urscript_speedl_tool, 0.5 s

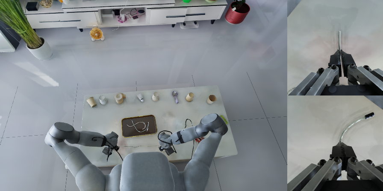R 177 1432 205, 0 100 -1, -82 0 -57, 3. L -223 1431 205, 0 100 -1, -84 1 54, 3. Camera 1477, 1 90 44, 100 -1 0

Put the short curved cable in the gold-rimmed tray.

speedl(in_tool([0.001, 0.001, -0.026, 0.00, 0.00, 0.00]), a=5) # right
rq_move(255) # right
speedl(in_tool([-0.001, -0.001, -0.030, 0.00, 0.00, 0.00]), a=5) # left
rq_move(255) # left
